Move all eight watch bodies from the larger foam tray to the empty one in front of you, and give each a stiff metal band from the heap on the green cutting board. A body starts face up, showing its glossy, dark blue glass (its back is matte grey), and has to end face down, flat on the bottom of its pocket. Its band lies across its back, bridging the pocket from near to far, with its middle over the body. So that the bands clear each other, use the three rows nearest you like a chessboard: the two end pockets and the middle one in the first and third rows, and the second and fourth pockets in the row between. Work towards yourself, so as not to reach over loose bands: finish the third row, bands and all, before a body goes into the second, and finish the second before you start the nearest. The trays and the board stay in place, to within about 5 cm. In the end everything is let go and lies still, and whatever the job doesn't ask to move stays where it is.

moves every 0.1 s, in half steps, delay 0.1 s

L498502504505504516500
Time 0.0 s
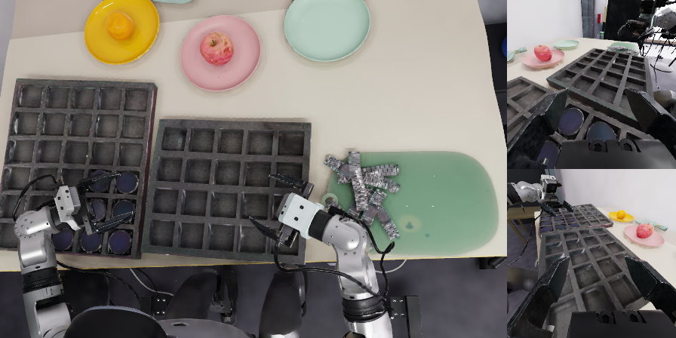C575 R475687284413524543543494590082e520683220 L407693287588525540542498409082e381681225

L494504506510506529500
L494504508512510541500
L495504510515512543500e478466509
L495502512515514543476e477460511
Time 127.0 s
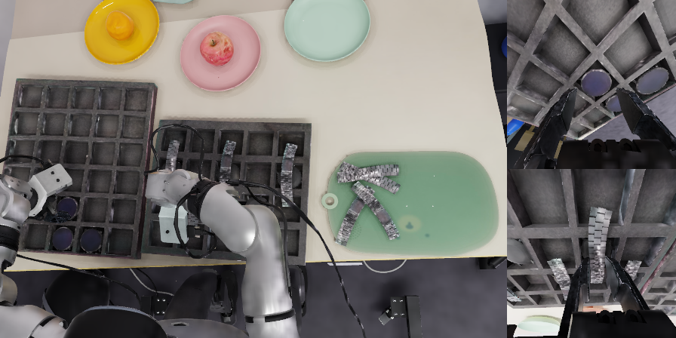C575 R437707285499600501400499507024e476646266 L364706281500600500568500426057e376647241

R502506496498500500512
R500504498
hold
hold
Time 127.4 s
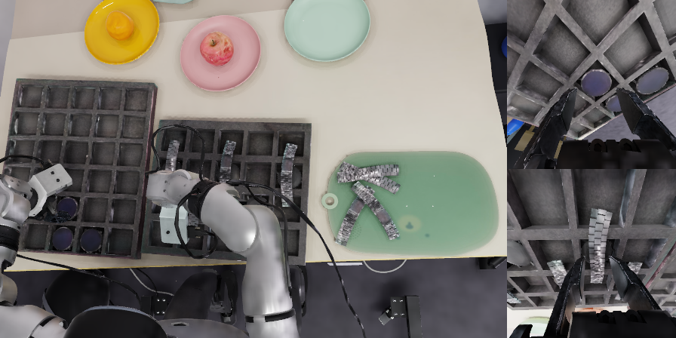C575 R437708285499600500400499507036e476646266 L364706281500600500568500426057e376647241

hold
R502484500500504498500
R502466500500508498500
R514460501500522496500
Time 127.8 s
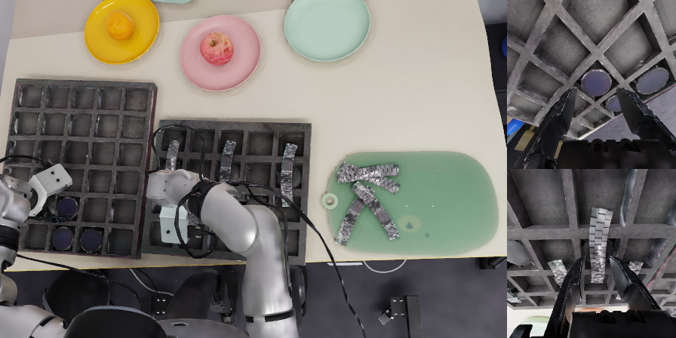C575 R438706285501600501400501508036e477645266 L364706281500600500568500426057e376647241

R524464503500534494500
R548474507500542492500
R565476510500544492500
R577480514502542492500
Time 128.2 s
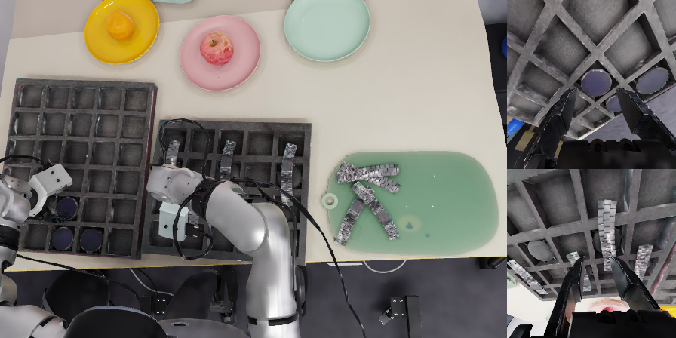C575 R446701287505600500405505531036e482641266 L364706281500600500568500426057e376647241

R579486511502536492500
R571490510502530492500
R573490510504526494500
R575492512504524494500
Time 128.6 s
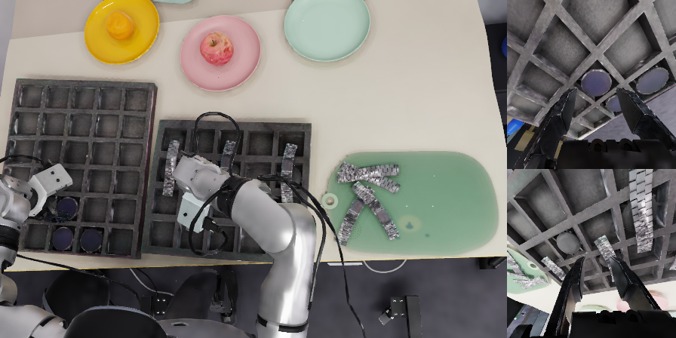C575 R459700289510599500414509549036e491638265 L364706281500600500568500426057e376647241

R579492513504526494500
R577492516504524494500
R579494515504524494500
R581496515504524494500
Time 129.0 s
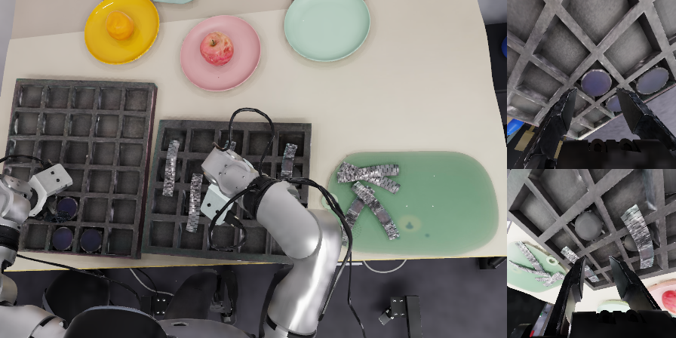C575 R473699292513599500423510563036e499637263 L364706281500600500568500426057e376647241

R583498513504524492500
R583500513504524492500
R583500515506524494500
R585500517506524494500
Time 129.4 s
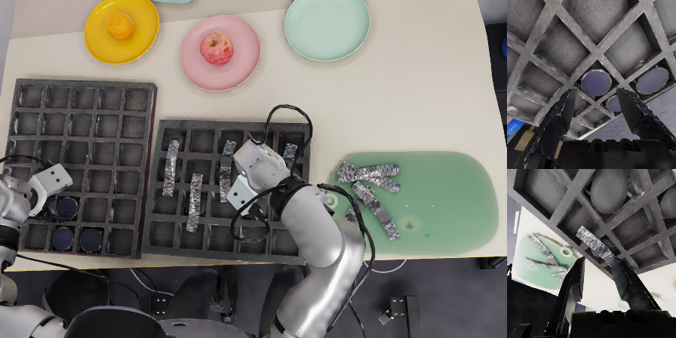C575 R488699294517598499435512575036e506636260 L364706281500600500568500426057e376647241

R585500517506524494500
R583502517506524492500
R585502519508528492500
R585502519508528492500
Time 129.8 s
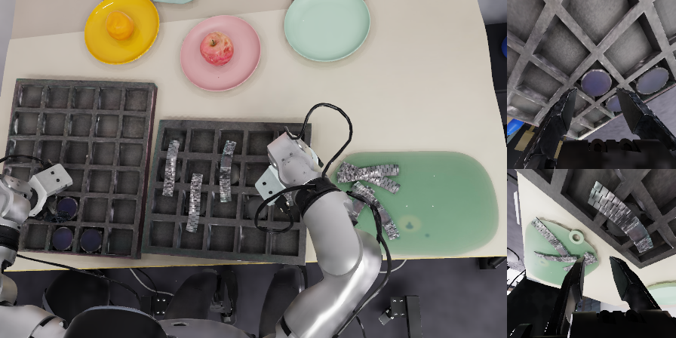C575 R502699296521598499448512584036e510637258 L364706281500600500568500426057e376647241

R583502517508528494500
R581504517510530491500
R575504516510532491500
R565502514510528491500
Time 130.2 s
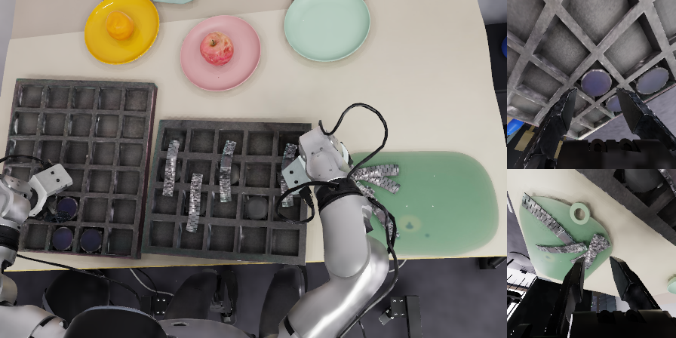C575 R515701299525597499463511592036e512639257 L364706281500600500568500426057e376647241

R555502513510530491500
R543504510510528493500
R535506508508526494500
R524504505506520496500
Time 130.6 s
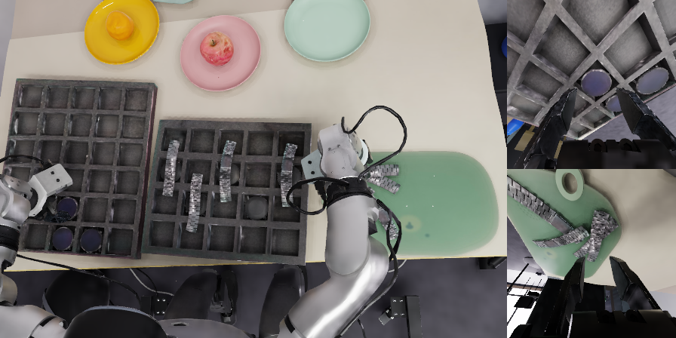C575 R523701300530595499478507597036e512642257 L364706281500600500568500426057e376647241

R514508503504514496500
R510512501504510498500
R506516502504508498500
R506514502504510498500
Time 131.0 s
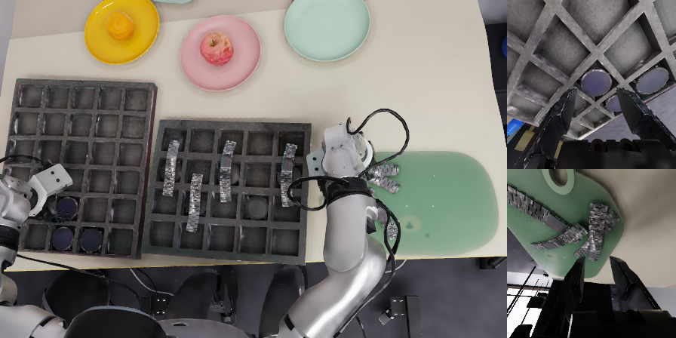C575 R525704301531595499485506599036e512643258 L364706281500600500568500426057e376647241

R506514502504510498500
R506512502504508498500
R506506502
R502500502
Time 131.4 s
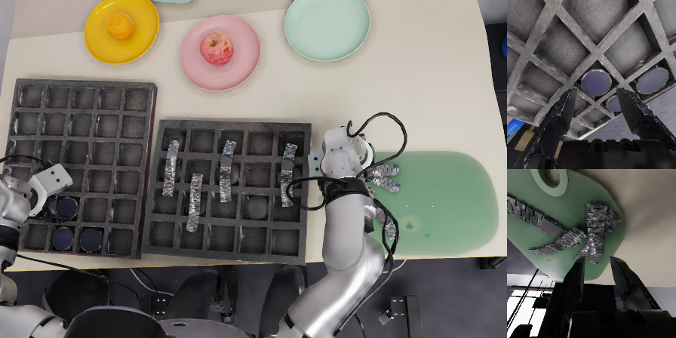C575 R525706301532595500489504599036e512645258 L364706281500600500568500426057e376647241

hold
hold
hold
hold
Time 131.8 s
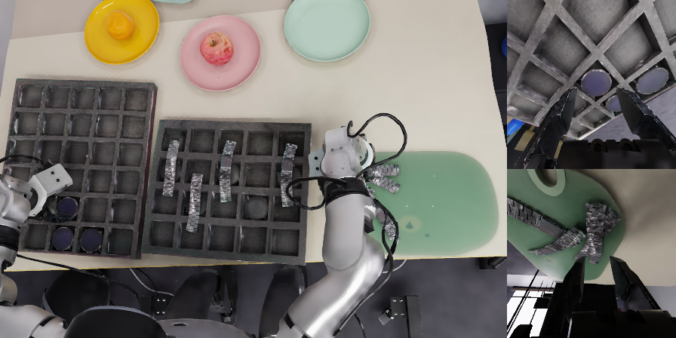C575 R525706301532595499490504599036e512645259 L364706281500600500568500426057e376647241

R502516500500498502500
R504534498
R504538498
R504528500
R502518502
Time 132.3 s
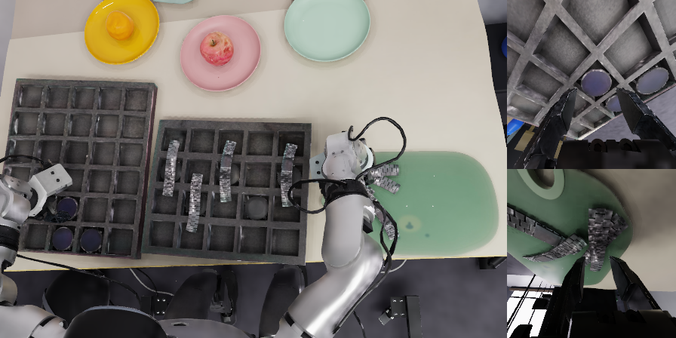C575 R526711300532595499488504599036e511648259 L364706281500600500568500426057e376647241

R502512502
R500506502
hold
R500502500500500502473
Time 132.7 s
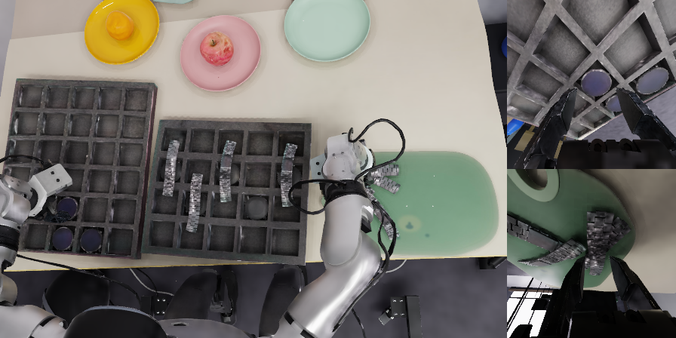C575 R526713300532595500488504599031e511649259 L364706281500600500568500426057e376647241

R500502500500500502473
R500502502502500502484
R500502500500500502489
R500502500500500502489
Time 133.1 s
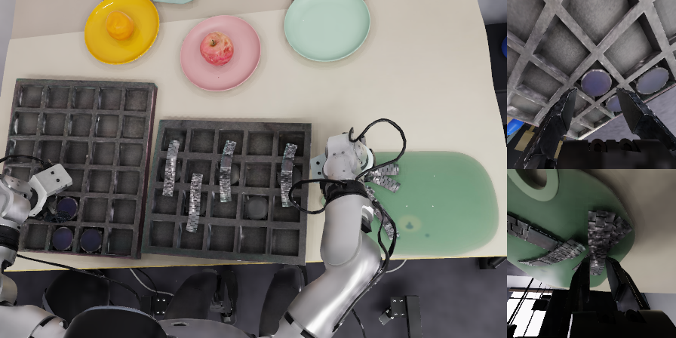C575 R526713301531595500489504599021e511649259 L364706281500600500568500426057e376647241

R500502498500500500489
R500482498
R500460498
R496450496498486502490
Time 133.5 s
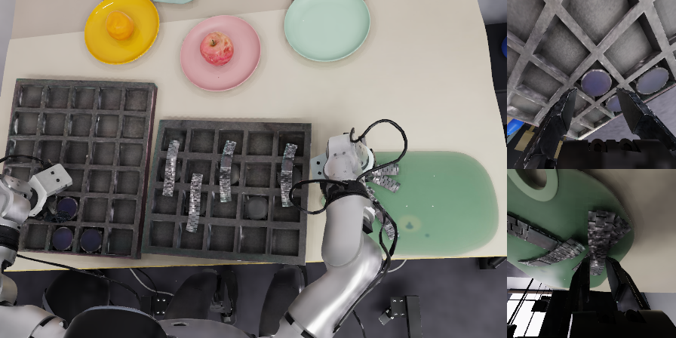C575 R525710301529596501487503599021e513646258 L364706281500600500568500426057e376647241

R494450498498472504490
R475460491496458504490
R463464488496456504490
R449468483496454502490
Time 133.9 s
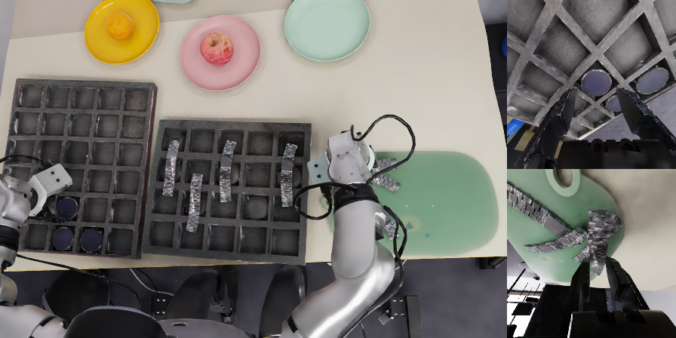C575 R522703299525597505470503595021e515641255 L364706281500600500568500426057e376647241

R439470481496454502490
R429474478498454502490
R424478474500454502490
R447484481500470502490
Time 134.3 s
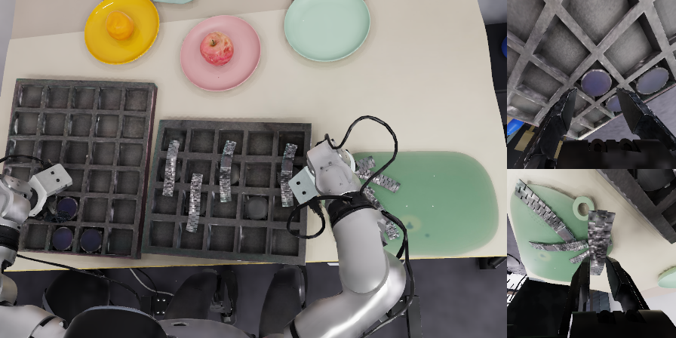C575 R511699295520597509446503584021e517636252 L364706281500600500568500426057e376647241

R445486483502470500490
R435484486504468500490
R441484487504470500490e502498498
R437486486504470502490e500502502
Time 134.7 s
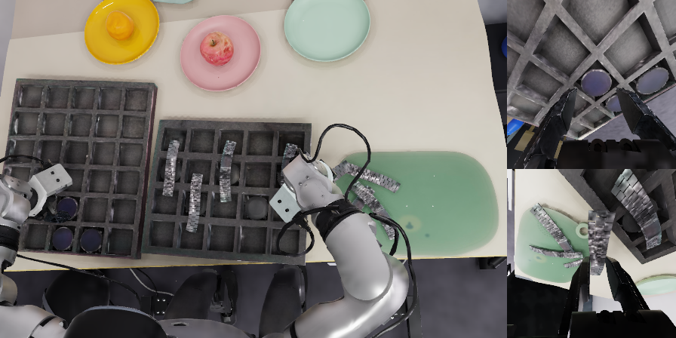C575 R501698292517598512432503573021e517635251 L364706281500600500568500426057e376647241

R429486484506466502490
R437486488506472500490
R435488486506468500490
R429488484506466500490
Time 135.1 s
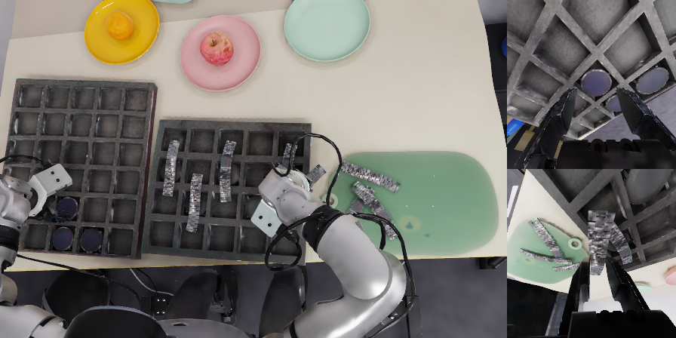C575 R491697288514598516421501561021e516635252 L364706281500600500568500426057e376647241

R441490487506470500490
R441492485506468500490
R437494486508464500490
R447494491508470500490
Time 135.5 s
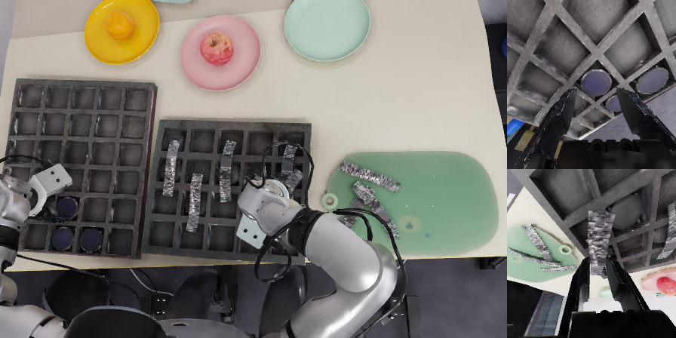C575 R481697285510598519411501545021e513634255 L364706281500600500568500426057e376647241

R454496493508470500490
R458498494510470499490
R460498494510472499490
R468500496510468497490
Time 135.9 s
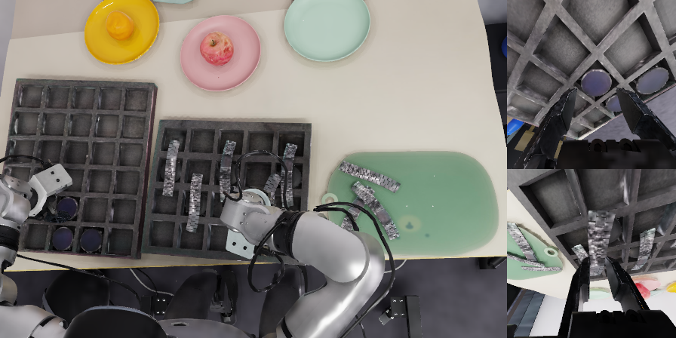C575 R474699282507597523404500529021e510634257 L364706281500600500568500426057e376647241

R472500498510468497490
R476502497508470498490
R486506499506480498490e498512504
R492510500506486498490e500514504
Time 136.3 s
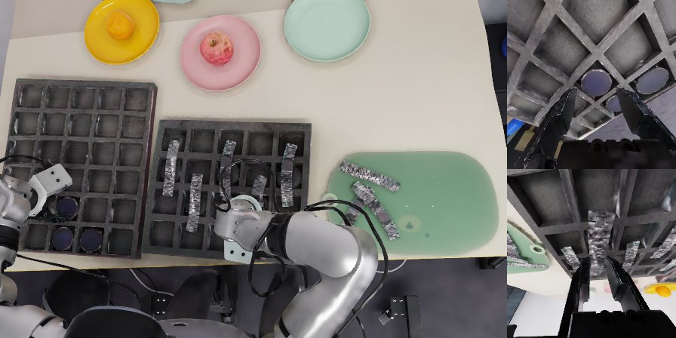C575 R470700282504596527401500515021e509635258 L364706281500600500568500426057e376647241

R494512502506488500490
R494510504506490500490
R496512502504490498490
R498512500502492498490
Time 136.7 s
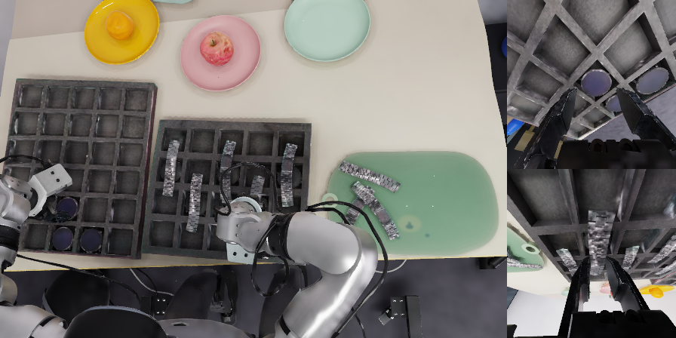C575 R470702282502596529400500510021e509637259 L364706281500600500568500426057e376647241

R498506500502494498490
hold
hold
hold
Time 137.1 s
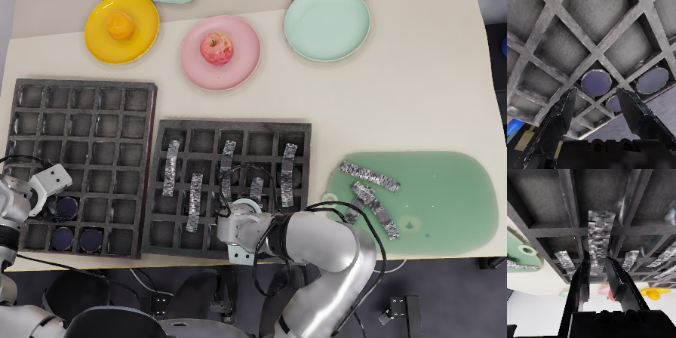C575 R470703281502596529400500508021e508638259 L364706281500600500568500426057e376647241

R498510504502496496490 L500512500
R498522506502496494490 L500522498
R500524506 L500528498
R500518506 L500526498
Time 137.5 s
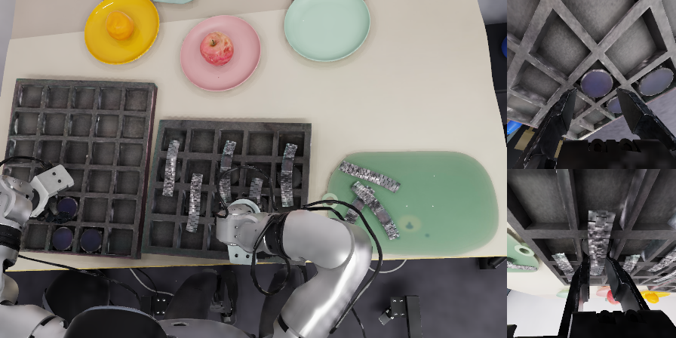C575 R469706282504596529400502505021e507639260 L363709281499600499568500427057e376648241

R500510504 L500520500
R500508502 L500514500
R500504502 L500512500
L502512500
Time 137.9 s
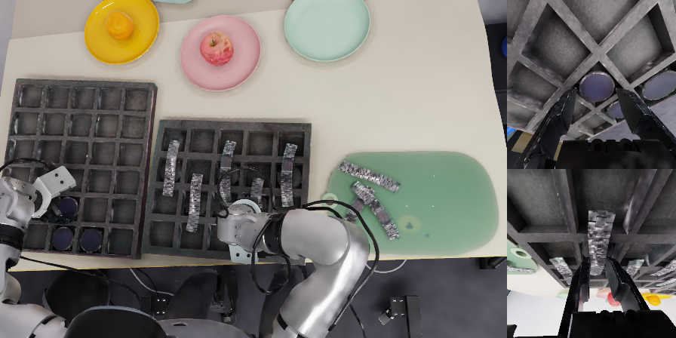C575 R470708282504596529400503506021e506640261 L364710281500600500569500427057e376649242

R500500502502500500516 L500512498498502502479
R500500502502500500516 L500512498498502502479
R500500500500500500512 L500508496496502500488
L500508496498502500490
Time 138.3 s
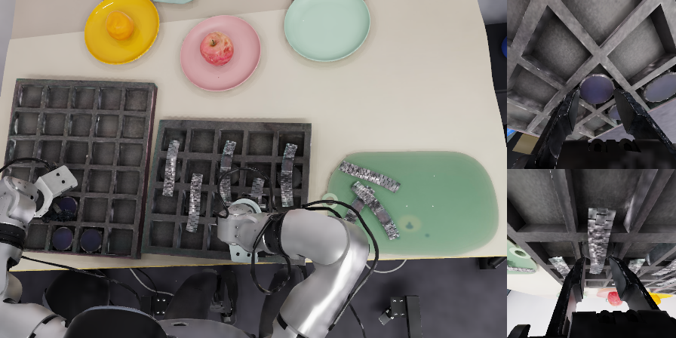C575 R470708283504595530400502506036e506641261 L364711281500600500568500427047e377650242

L500506496498502502490
L500506496498502502490
L500506496
R500482500500500504500 L500486496
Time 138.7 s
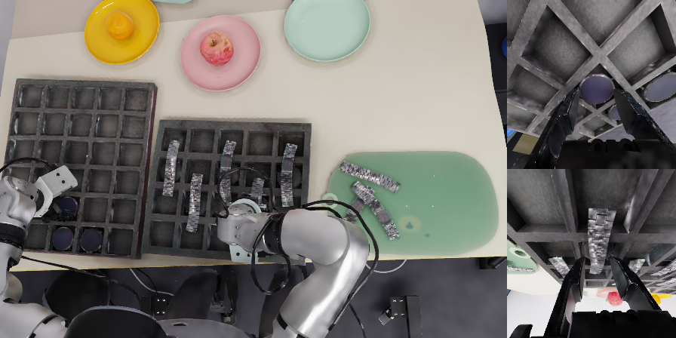C575 R470708282504595530400503506036e507640261 L364711281500600500568500427047e376649242

R498464500498498506500 L500466496498502498490
R494460500495494520500 L512460497499508482490
R490466499490490533500 L516464501500514470490
R492472498488488541528 L534468504504520460490
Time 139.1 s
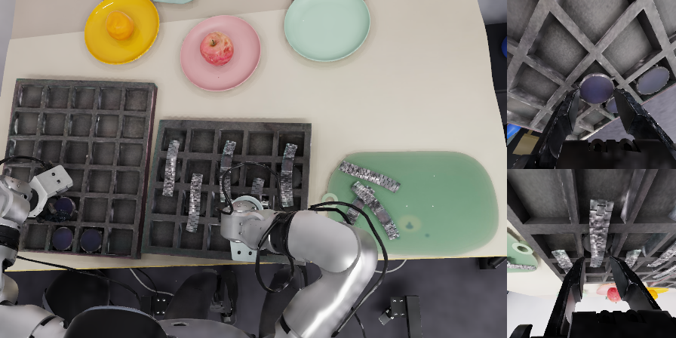C575 R470702283491596526401490504041e512637257 L365706281509600498563492423047e376648241

R488470501488486543528 L548466507505520456490
R488470501488486543517 L568466506507520454490
R488472501486488543500 L576466506507520454490
R488472501488488541500 L587466507509520455490
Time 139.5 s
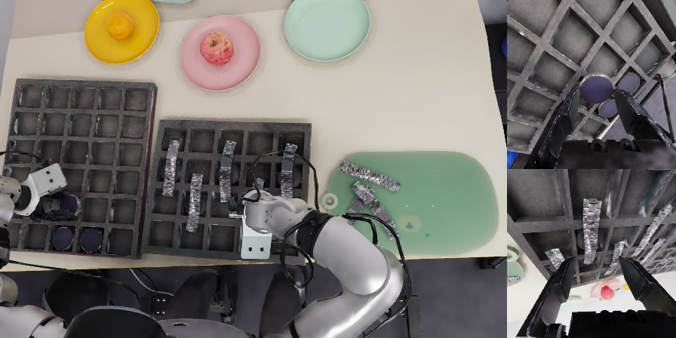C575 R469699283469593519405469499064e517637252 L374702281531595498552481417047e376648241

R488472503490490539500 L589466509510518459490
R490476503494492530500 L574472506508512467490
R492478504496494528500 L574474506506512470490
R494476506496494528500 L578472505508510469490
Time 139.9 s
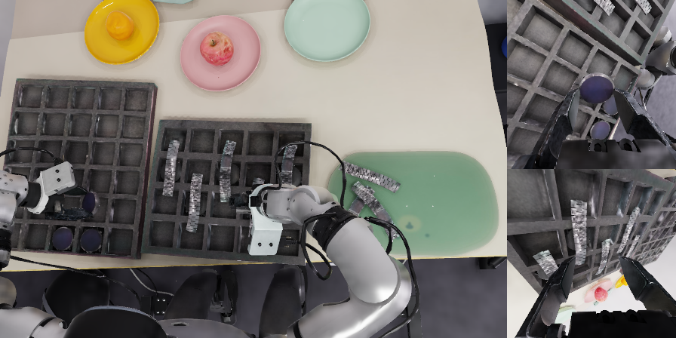C575 R467695283451586512413451497064e519638250 L387698282549587498541475412047e376647240

R494476506496494528500 L578472505508510469490
R494476506496494528500 L582470505510510467490
R492476506496494530500 L585470507510510467490
R494476506496494528500 L587470507510510467490
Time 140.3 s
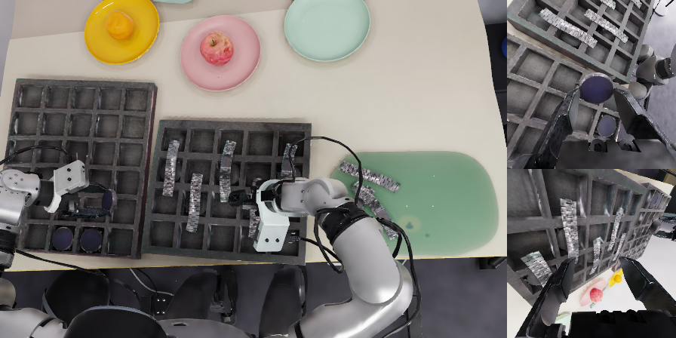C575 R467693283436577507423437497064e520639250 L400695283563577499531473409047e375648240

R492474506496494530500 L589470507510510467490
R490474507496494530500e500522506 L590470505512510465490
R490476507498494530500e500524506 L588468505512510467490
R490472509498494532500 L588466505514510465490
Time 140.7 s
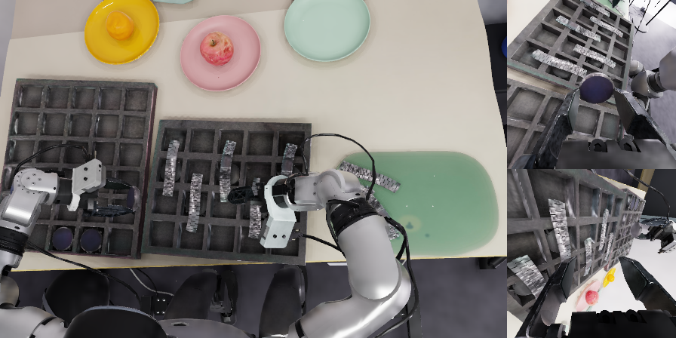C575 R466691283424565501435424497064e519642251 L414692284576566499522473406047e376649241

R491468511500494532500 L591466507514510465490
R492474508498496530500 L582468505514510467490
R492474508498496532500 L584466505516510465490
R490476509496494534500 L584466505518508463490
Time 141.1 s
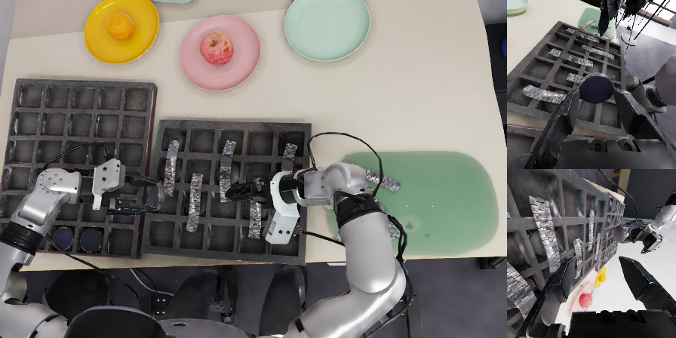C575 R464687284414550497450414497064e518646253 L428689285586552499513477404047e377652243

R492478508498496530500 L572468504514506467490
R494478508498496530500 L566468504516506467490
R496478506500498530500 L562468504516506467490
R494482506500496528500 L560470503516506467490
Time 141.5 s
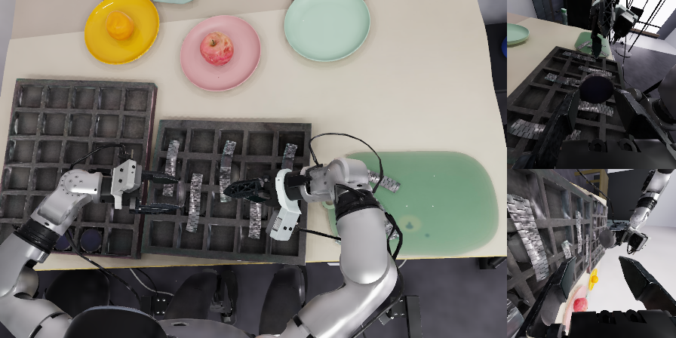C575 R462685285406534493466406499064e516650255 L440687285593536499506482402047e379657245

R496482506499498526500 L548470505516504469490
R496484506499498524500 L538472506514502471490
R498486506499498522500 L530474506514502473490
R496488506499498520500 L524476505513502477490
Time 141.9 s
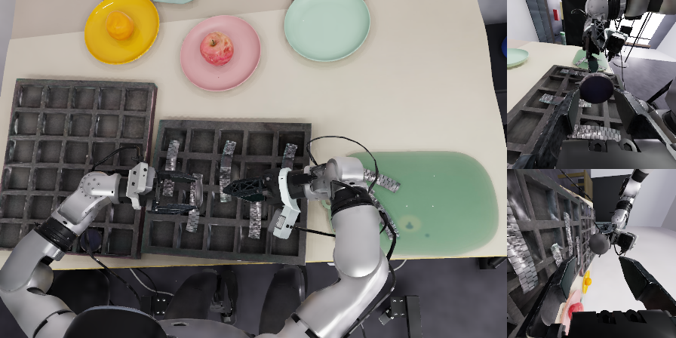C575 R461683285402518490482402500064e514654257 L448685285598520499501489401047e382662247

R498490504499500514500 L518478503511502483490
R498492504499500516500 L516480503511502483490
R496490504499500520500 L518480503513500479490
R492492504499500522500 L520480501515500475490
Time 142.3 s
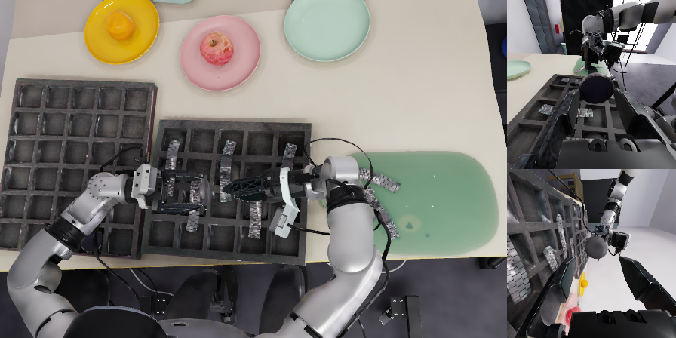C575 R461683285401509489490400501064e512656258 L450684285599512499500492400047e383666248

R494492504499500520500 L516480501515500477490
R496492504501500512500 L510480501511502483490
R500494504 L504482502508502492490
R502496504 L502484502504502496490
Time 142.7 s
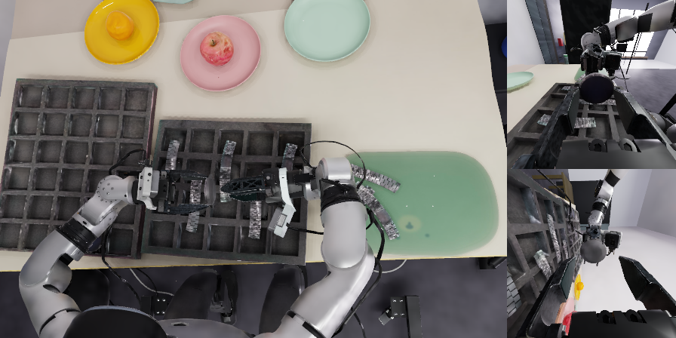C575 R460682285401501488498400502064e511658258 L452684286600504500500497400047e385669248

R502496504 L502486500
R502498504 L502486500
L504484500
L504486500
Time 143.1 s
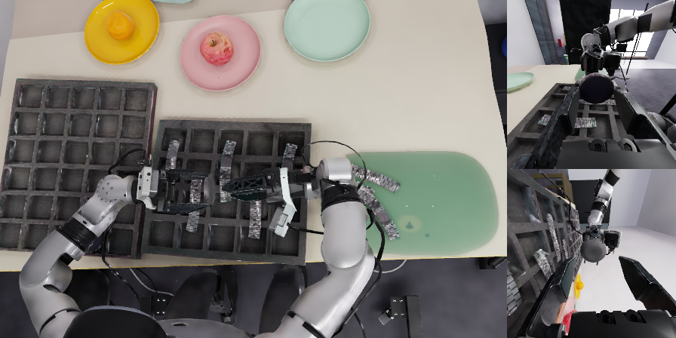C575 R460682285401501489499400502064e510658258 L452683286600503500500497400047e385669248

L502490500
L502494500
L502496500
hold
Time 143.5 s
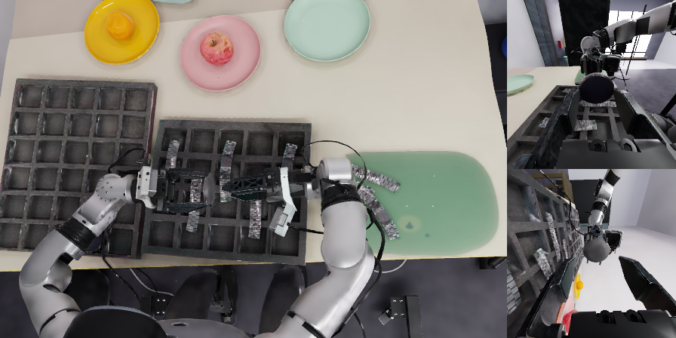C575 R460682285401501489499400502064e510658258 L452682286600502499499498400047e385669248

hold
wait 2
R480498501
R458496502
R456492503
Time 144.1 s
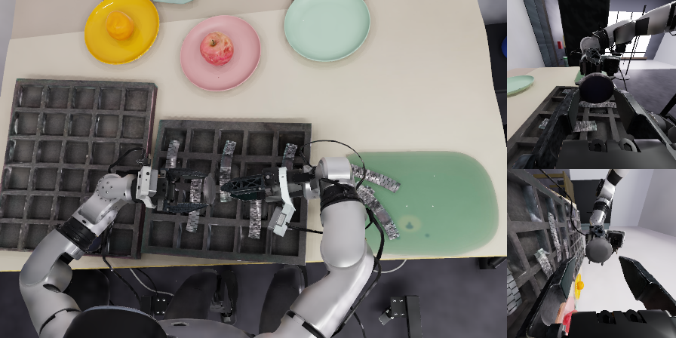C575 R457683286401503489497400501064e510659259 L453682286600502499499498400047e385669248

R464492500
R478494501
R484494499
R492496500
